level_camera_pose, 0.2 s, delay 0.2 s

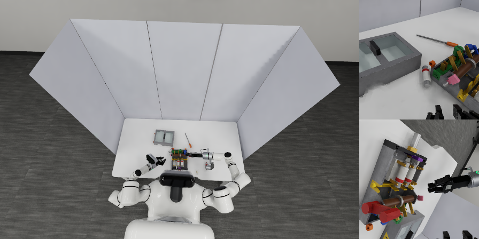R 85 1302 417, -90 39 21, -44 -77 -45, 26. L -126 1443 417, 55 64 54, 75 -9 -65, 23. Camera 1504, 1 87 50, 100 -1 0
R521826354410539521456423455026 L469861354555564554575491435023

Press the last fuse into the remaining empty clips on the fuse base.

R521826354410539521456423455024 L468868360557552564575498434023
